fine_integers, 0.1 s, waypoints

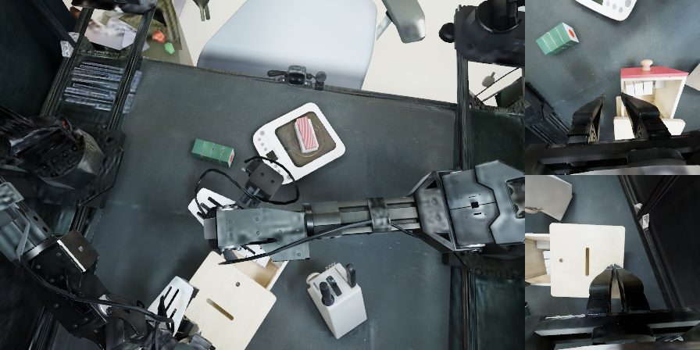R 291 -105 121, 17 46 -87, 93 -36 -1, 0. L 96 -79 111, -16 -7 -98, 43 89 -13, 29. Camera 178 -6 745, -29 -4 -96, -16 99 0
29135,-10508,12070,-23017,-15713,-5936,0,9566,-7894,11150,-6707,-29162,1585,2934

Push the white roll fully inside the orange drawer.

29058,-11027,11202,-23172,-15867,-5543,0,11331,-7766,8234,-6460,-29334,1295,2990
